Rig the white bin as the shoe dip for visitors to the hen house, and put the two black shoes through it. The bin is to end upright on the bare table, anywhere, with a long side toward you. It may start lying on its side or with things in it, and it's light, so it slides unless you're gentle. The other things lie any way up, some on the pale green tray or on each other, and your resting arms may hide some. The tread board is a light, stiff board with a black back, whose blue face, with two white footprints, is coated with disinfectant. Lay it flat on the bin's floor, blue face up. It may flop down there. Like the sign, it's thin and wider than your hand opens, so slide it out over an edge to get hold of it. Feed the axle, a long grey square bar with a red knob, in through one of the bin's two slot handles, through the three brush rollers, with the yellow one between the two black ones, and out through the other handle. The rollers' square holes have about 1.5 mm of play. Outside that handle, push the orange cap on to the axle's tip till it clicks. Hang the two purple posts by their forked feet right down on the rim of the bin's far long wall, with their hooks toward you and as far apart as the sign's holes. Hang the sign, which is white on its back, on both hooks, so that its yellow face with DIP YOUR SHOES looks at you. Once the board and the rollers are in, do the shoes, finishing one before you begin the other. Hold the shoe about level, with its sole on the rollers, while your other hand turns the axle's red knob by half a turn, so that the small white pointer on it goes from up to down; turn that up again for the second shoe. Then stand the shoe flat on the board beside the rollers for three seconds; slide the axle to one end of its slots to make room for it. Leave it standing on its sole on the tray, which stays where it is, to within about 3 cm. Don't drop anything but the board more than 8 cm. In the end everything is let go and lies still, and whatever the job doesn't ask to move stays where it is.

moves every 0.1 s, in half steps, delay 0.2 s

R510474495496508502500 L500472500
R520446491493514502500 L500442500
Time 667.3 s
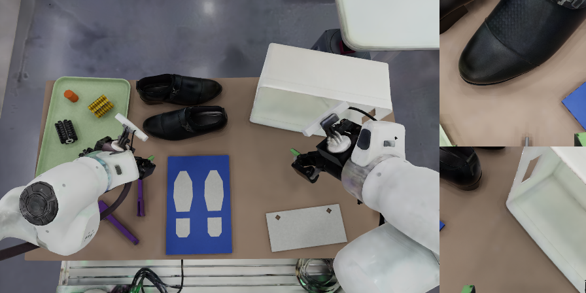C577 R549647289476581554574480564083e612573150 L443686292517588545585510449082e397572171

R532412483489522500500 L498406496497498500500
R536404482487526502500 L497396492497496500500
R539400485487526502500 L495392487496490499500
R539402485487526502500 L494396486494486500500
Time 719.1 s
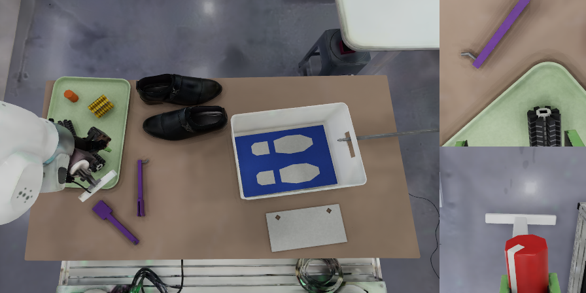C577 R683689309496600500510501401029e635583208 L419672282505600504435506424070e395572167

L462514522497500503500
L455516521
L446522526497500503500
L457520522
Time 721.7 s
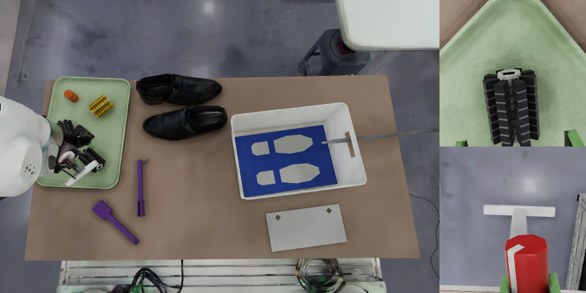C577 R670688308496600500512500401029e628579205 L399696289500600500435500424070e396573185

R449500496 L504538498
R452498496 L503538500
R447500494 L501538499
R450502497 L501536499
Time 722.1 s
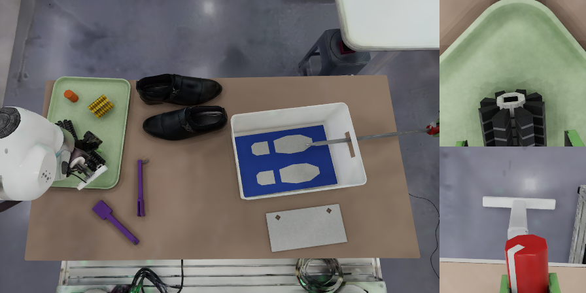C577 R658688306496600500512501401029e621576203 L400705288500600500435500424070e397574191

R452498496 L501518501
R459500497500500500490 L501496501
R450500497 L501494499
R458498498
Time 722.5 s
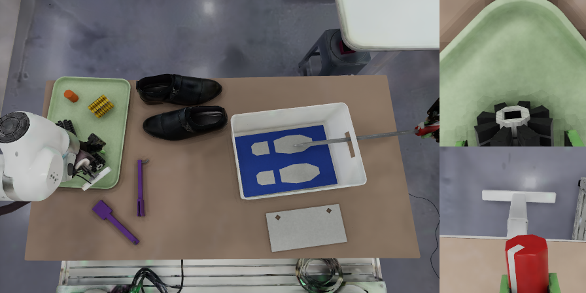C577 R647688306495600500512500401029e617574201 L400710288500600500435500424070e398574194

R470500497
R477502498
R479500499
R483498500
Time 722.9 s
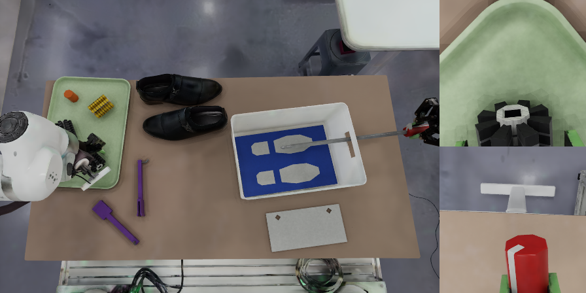C577 R641688305496600500513500401029e614573200 L400710288500600500435500424070e397574193

R489500500
R490504499
R489506500
R486508500
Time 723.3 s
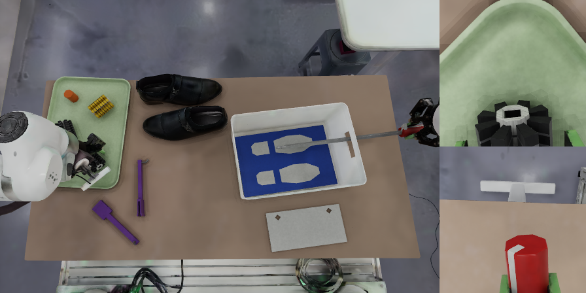C577 R637688305496600500513500401029e612573200 L400710288500600500435500424070e397574193

R492506500
R496504499
hold
hold
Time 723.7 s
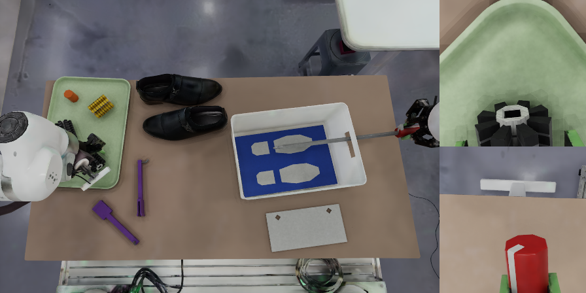C577 R636689305496600500512500401029e612573200 L400710288500600500435500424070e397574193

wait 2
L500500500499500501460
L500500500499500501460
L500500500499500501460
L499500501500500500460
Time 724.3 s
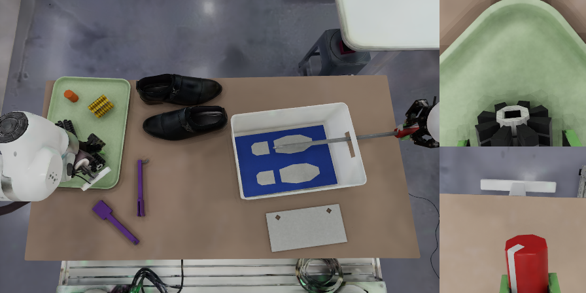C577 R635689305496600500512500401029e612573200 L400710288500600500435500424057e397574193

L499500501500500500460
L499500501500500500460
L499500501500500500460
hold
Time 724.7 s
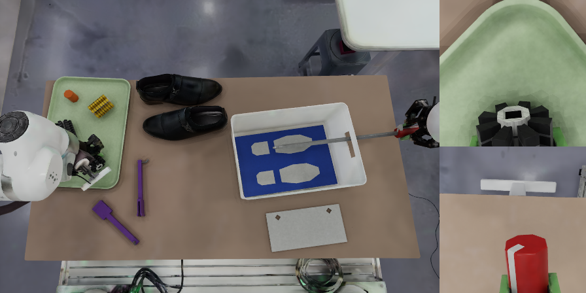C577 R635689305496600500512500401029e612573200 L400710288500600500435500424049e397574192

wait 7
L500472500
L503442500
L524412512504494498490
L546408521508490497490
L567420533511488497490
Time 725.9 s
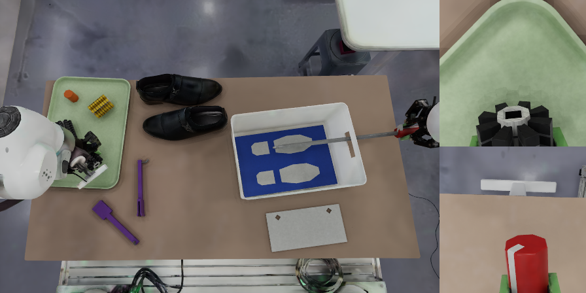C577 R635689305496600500512501401029e612573200 L401699289501600501436502423049e397573188

L570426536513486495490
L573426536513484495490
L575426535513484495490
L580432532513484495490
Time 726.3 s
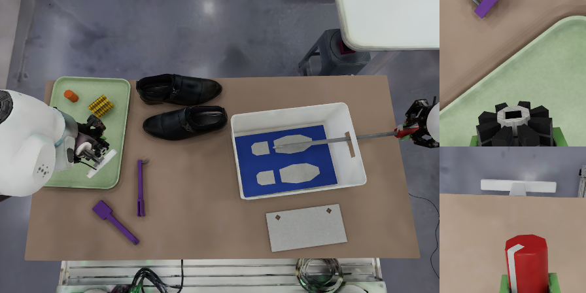C577 R635689305496600500512501401029e612573200 L413685296503599510443509418049e397572182

L586438529514484494490
L578454519513486495490
L567466514511488497490
L560474512510490498490
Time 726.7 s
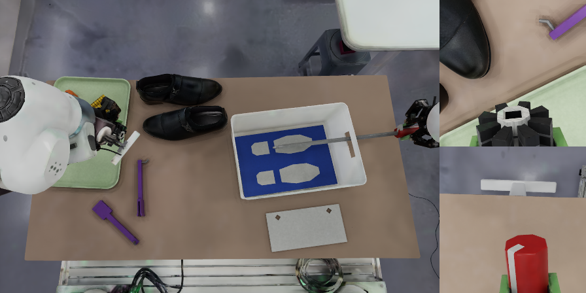C577 R635689305496600500512501401029e612573200 L431671303505598520453520414049e399572180

L538484509507494498490
L543486507507492498490
L551486507508490497490
L575480508510490498490
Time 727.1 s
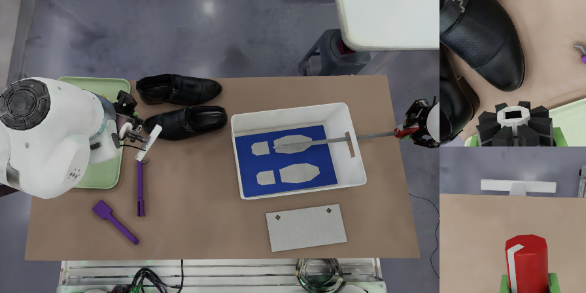C577 R635689305496600500512501401029e612573200 L442666305505596526459526412049e400572180

L545488504506494500490
L540492507507492498490
L551490504508490497490
L578488502511490497490
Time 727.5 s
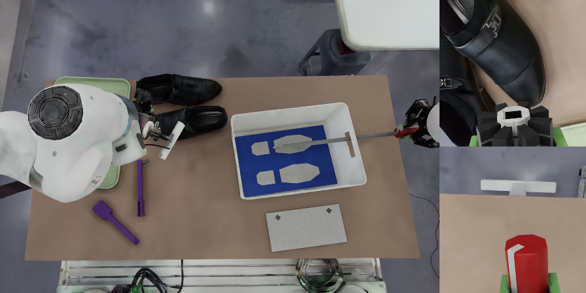C577 R635689305496600500512501401029e612573200 L453663306505595531466531411049e402572181

L548492501507494498490
L540494504507492498490
L554494501508490497490
L579492498511490497490
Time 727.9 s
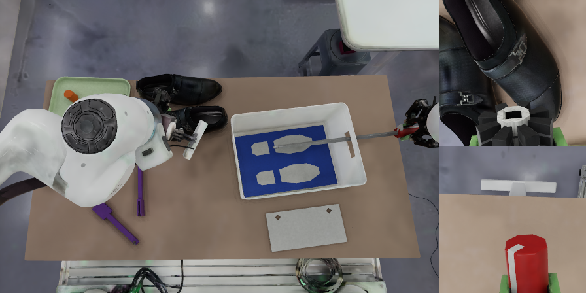C577 R635689305496600500512501401029e612573200 L464661307505593537472537411049e405573183

L548498501506494497490
L538496503507492498490
L554496498508490497490
L580498491511488497490
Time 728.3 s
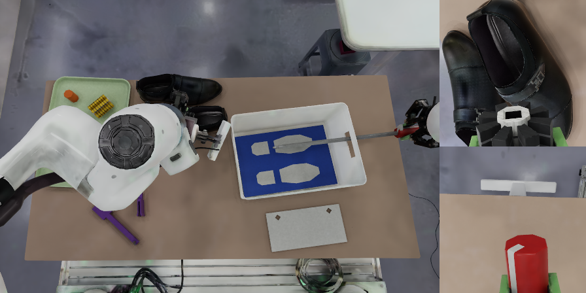C577 R635689305496600500512501401029e612573200 L475660307504591542478542412049e407573186

L548500496507492498490
L540500499507492498490
L552500491510490495490
L579504484513488495490
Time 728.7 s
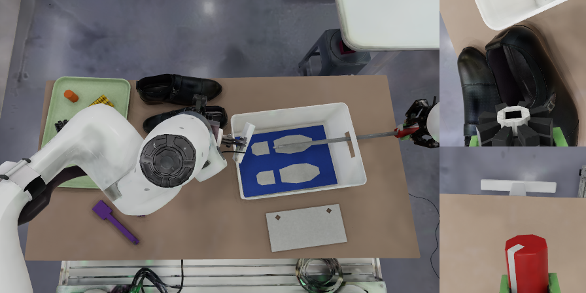C577 R635689305496600500512501401029e612573200 L487660305503588547484547413049e410574189

L548506490507492498490
L539504493508492500490
L549506486511490497490
L573514472514488497490
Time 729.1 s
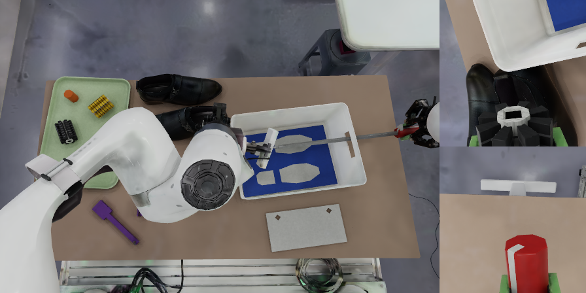C577 R635689305496600500512500401029e612573200 L498661303502585552491552415049e413576192

L545512485507492498490
L535510489508492497490
L545514479510488495490
L565524463513488495490
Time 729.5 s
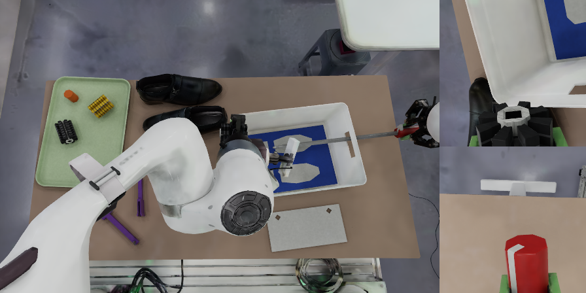C577 R635689305496600500512500401029e612573200 L509664299500582558498558418049e418577196

L543516478507492498490
L531520491508492497490
L536532488510490495490
L542534479510494498490
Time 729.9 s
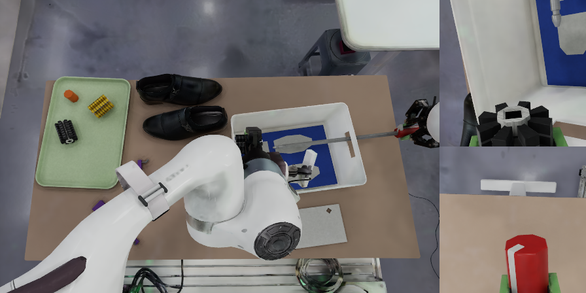C577 R635689305496600500512500401029e612573200 L518668294497578562504562422049e422579198

L528538491506496500490
L512538508504496498490
L511536502
L513536501
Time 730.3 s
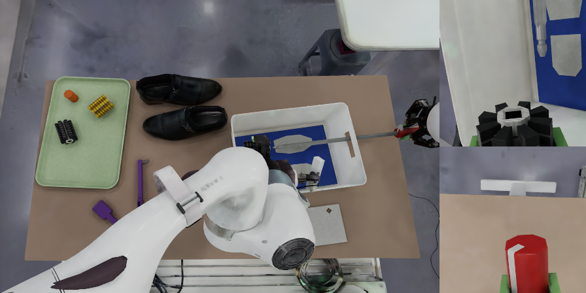C577 R635689305496600500512500401029e612573200 L524675292495575566508566425049e426582201

L502524507
L499534507
L503528503
L503516503
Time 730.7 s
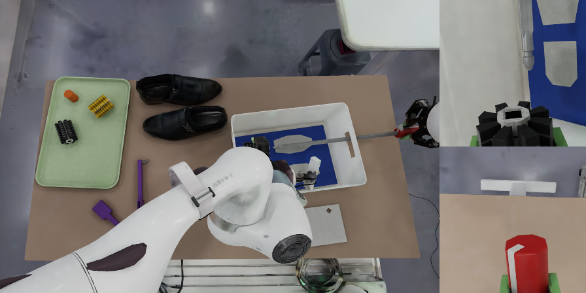C577 R635689305496600500512500401029e612573200 L525684293495575566509566426049e429585205

L503510503
L503518503
L504518501
L503512503
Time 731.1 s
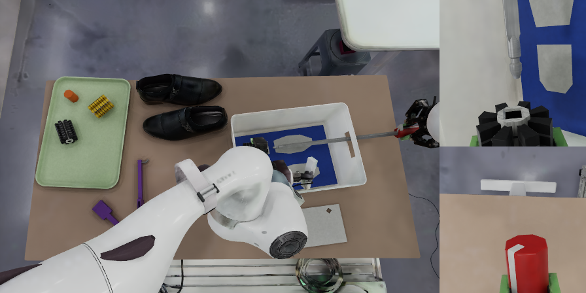C577 R635689305496600500512500401029e612573200 L525688293495575566509566426049e430587207

L503512500
L501514501
L503510500
hold
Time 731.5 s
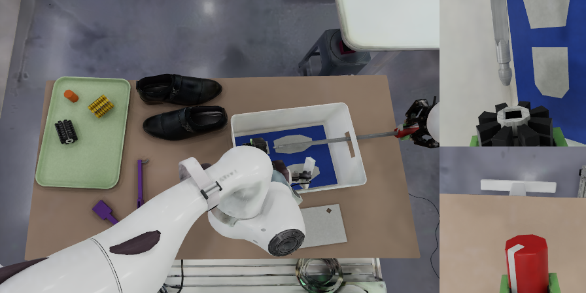C577 R635689305496600500512500401029e612573200 L525690294495575566509566426049e431588208

L504498498
hold
hold
hold
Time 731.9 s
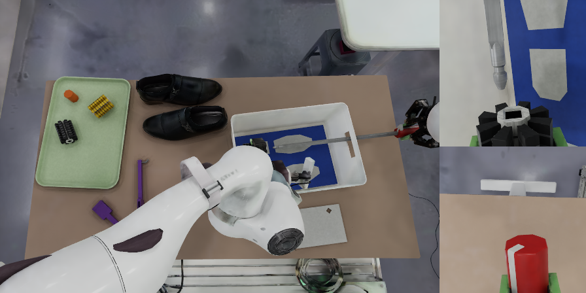C577 R635689305496600500512500401029e612573200 L525691294495575566509566426049e432588208

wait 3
L507498507
L515498514
L516498512
L514502508499502501490
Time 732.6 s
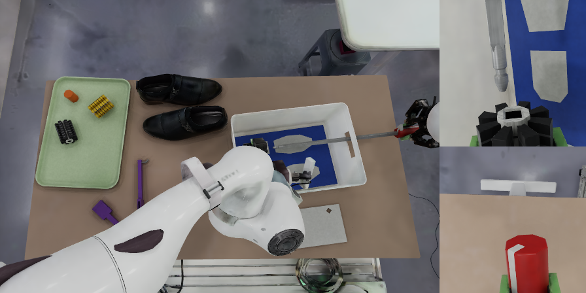C577 R635689305496600500512500401029e612573200 L526690295496574567509567426049e432588208

L513500504
L514498505
L514502502
L514502502
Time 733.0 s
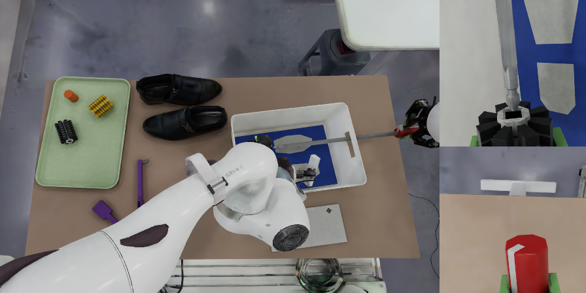C577 R635689305496600500512500401029e612573200 L529690296496574567508567426049e434590210

L514500500
L511502500
L508502500
L504502501
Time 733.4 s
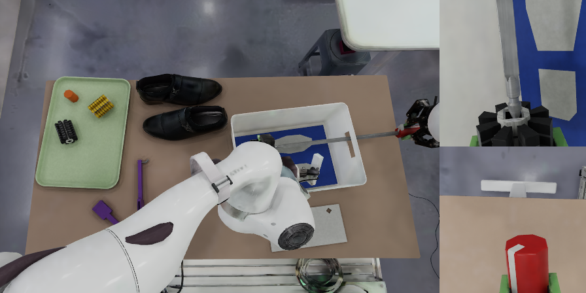C577 R636689305496600500512501401029e612573200 L531690297496574567508567426049e435591210

hold
hold
hold
hold
hold
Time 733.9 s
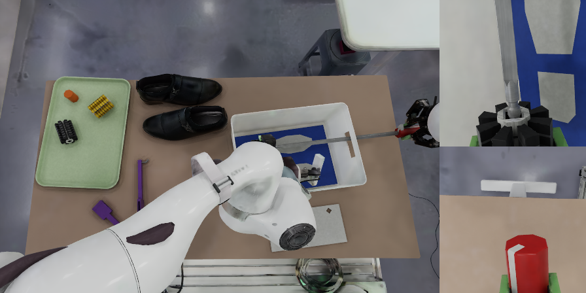C577 R636689305496600500512501401029e612573200 L531690297496575567508567426049e435591210

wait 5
L511502500
L520502502
L527502503
L523502502
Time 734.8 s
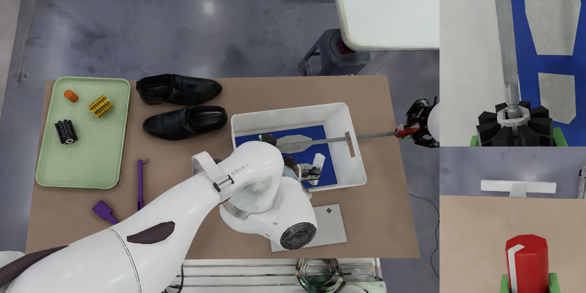C577 R635689305496600500512500401029e612573200 L533690297496575566508566426049e436592211

L521502501
L521502501
L535504503
L557504504
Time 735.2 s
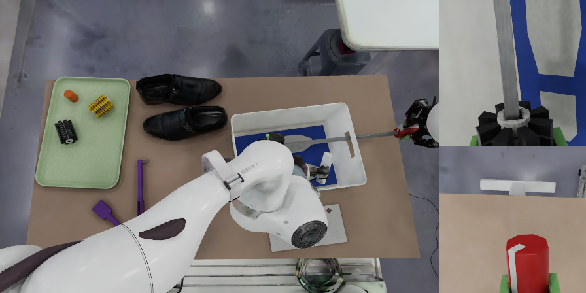C577 R635689305496600500512500401029e612573200 L537690298495574567508567426049e439595212

L571504504
L500500500500500500490
L500500500500500500490
R501504501 L467498497
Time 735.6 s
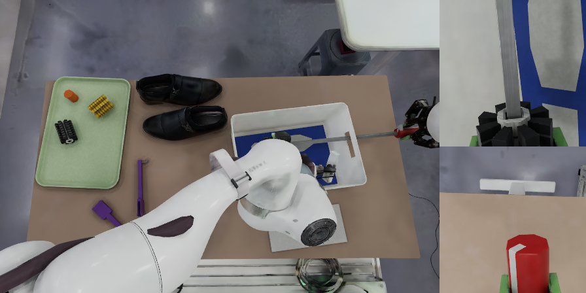C577 R635689304496600500513500401029e612573199 L544690299495574567508567426049e441597213

R506504503 L497496500
R507500504 L504502496
R507500504 L501502496
R507500504
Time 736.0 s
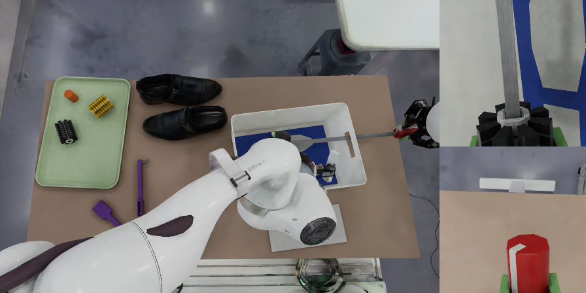C577 R635690304495600500513500401029e612573200 L540690299496575566508567426049e441597213

R507500504
R509500503 L504502496
R507500501 L510502495503500500490
R507500501 L515504495504502501490
R504500501 L518504495506502503490
L514504497
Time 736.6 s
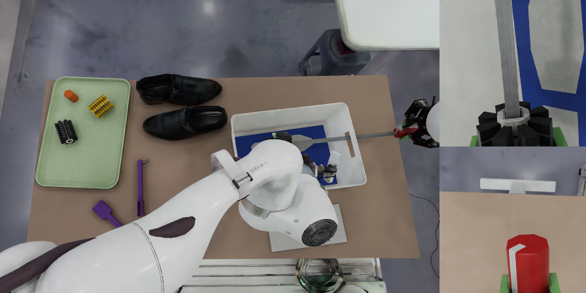C577 R635689305496600500513501401029e612573200 L542690298496573568507568427049e442597213

L514504497
L515506495503500500490
L513506495
L508506494
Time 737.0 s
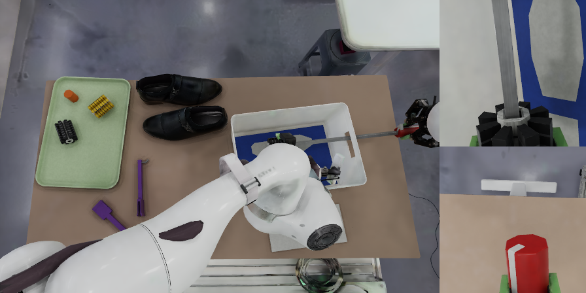C577 R635689305496600500512501401029e612573200 L543690298495572569507569428049e443598213

L505506494
L505506494
L505506494
L505506494
L505506494
L505506494
L505506494
L505506494
L505506494
L505506494
L505506494
L505506494
L523506497
L541506500
L548506501
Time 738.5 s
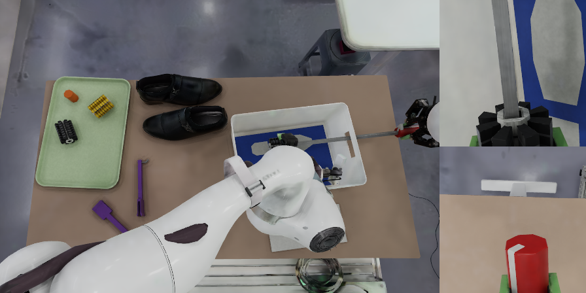C577 R636689305496600500512501401029e612573200 L545690298495571570507570429049e445600213

L538506500
L528504499
L518504498
L517504500
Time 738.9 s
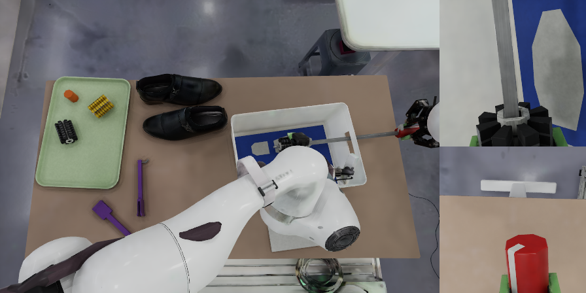C577 R636690305496600500512500401029e612573200 L553690299495571570507570429049e449604214

L517504500
L520504499
L517504500
L517504500
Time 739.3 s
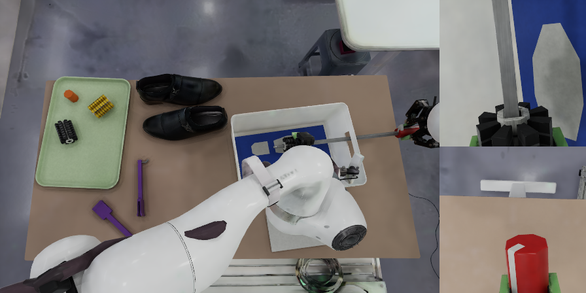C577 R636690305496600500512500401029e612573200 L555690299495571570507570429049e451607214

L517504500
L511504500
L504504498
L501504499
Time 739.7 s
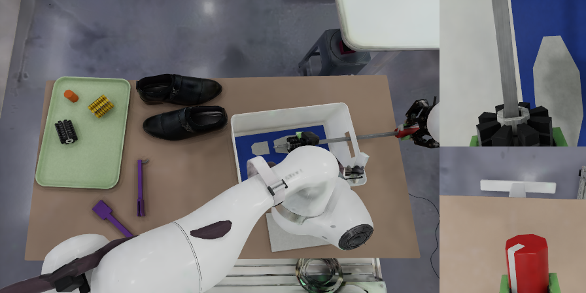C577 R636690305496600500512500401029e612573200 L558690299495571570507570429049e453609214

L501504499
L501504499
L501504499
L501504499
L501504499
L501504499
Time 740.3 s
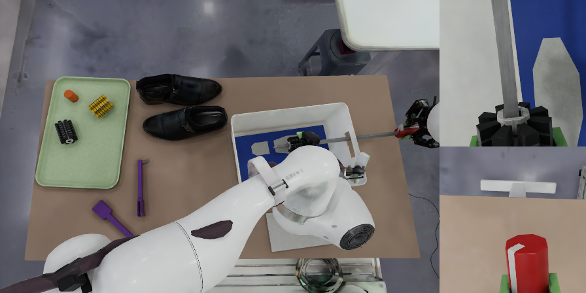C577 R636690305496600500512500401029e612573200 L558690299495571570507570429049e453609214

L501504499
L501504499
L501504499
L501504499
L501504499499502501521
L501504499499502501521
L501504499500500500521
L500498500501500499514
R506496500 L500490503503500500505
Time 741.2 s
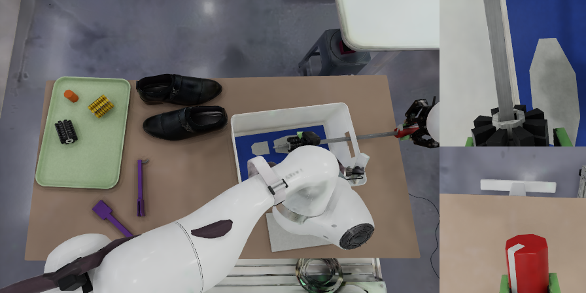C577 R635690305496600500512500401029e612573200 L558691299495572569506569428064e453610214

R507496501 L497492503
R506498500
hold
hold
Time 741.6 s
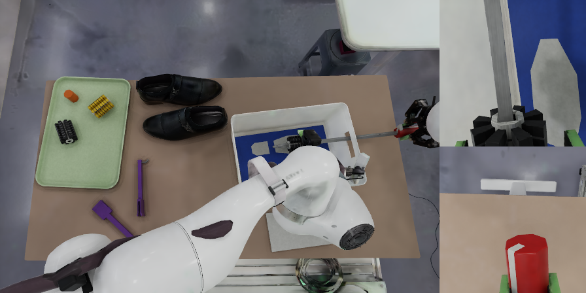C577 R635690305496600500512501401029e612573200 L558690299495572570506570429070e453609214

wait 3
L492474485
L488448469
L462422462496496499500
L441418464491494497500
L428448489489494498500
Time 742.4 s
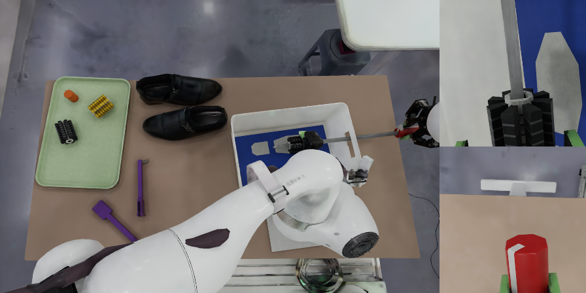C577 R635690305496600500512501401029e612573200 L556680294495571570507570429070e449603211

L431472506489496498500
L437490512490494496500
L462492505493496496500
L458484501493496496500
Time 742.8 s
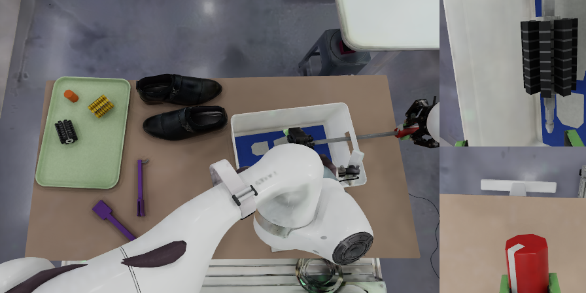C577 R635690305496600500512501401029e612573200 L543672294493575565512566426070e440592207

L449486507491496497500
L430482516489494498500
L455486510491496497500
L461490504493496496500
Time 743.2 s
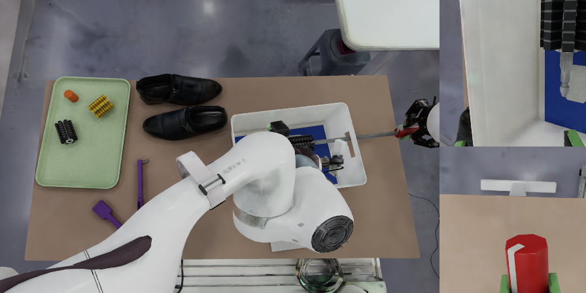C577 R635690305496600500512501401029e612573200 L530668297492579561518561423070e432587205

L451494506493496496500
L428486515490494496500
L452488510491498497500
L462494505491496497500
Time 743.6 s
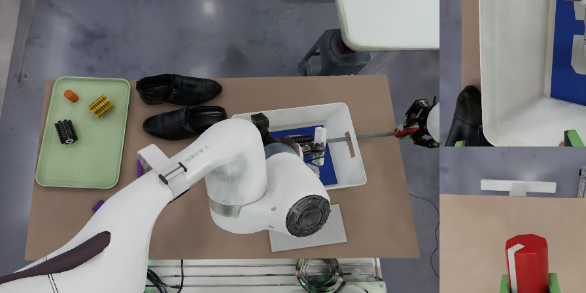C577 R635690305496600500512500401029e612573200 L518665300491582556522557421070e426583203

L451498509491494495500
L427492516490494496500
L452492510493498496500
L461500504493496496500
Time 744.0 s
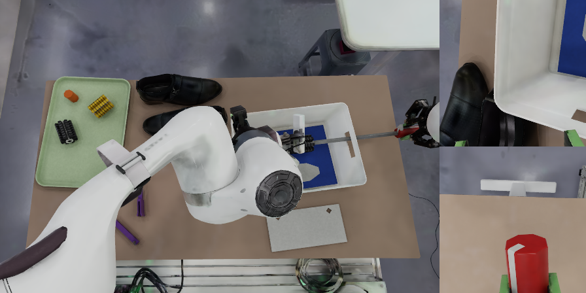C577 R635690305496600500512500401029e612573200 L506664303490585551527552419070e421580200

L452504510493494496500
L428500518490494496500
L455498510493498496500
L462500505493498496500
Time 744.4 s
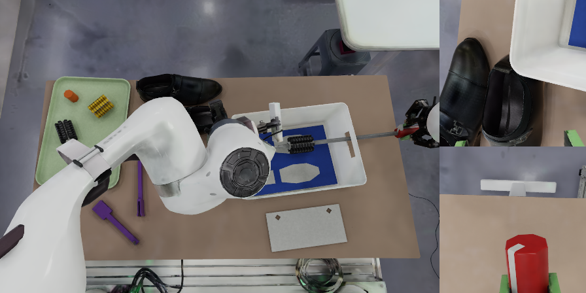C577 R635690305496600500512500401029e612573200 L497664304490588547531548418070e417578197

L451502509493494496500
L427500516490494496500
L455498510493498496500
L462502505493496496500
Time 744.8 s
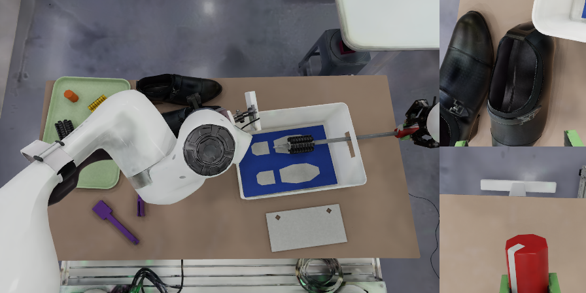C577 R635690305496600500512500401029e612573200 L483664308490591541537542417070e413576195

L451502511493494496500
L427500519490494496500
L455498510493498496500
L462500505493498496500
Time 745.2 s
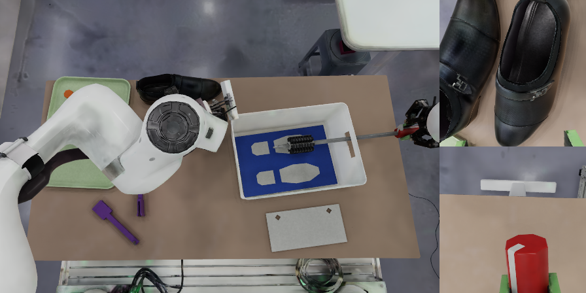C577 R635690305496600500512500401029e612573200 L472664310490593536541537417070e410575193

L451500509493494496500
L427498519490494496500
L456498511494498497500
L465502505493496496500
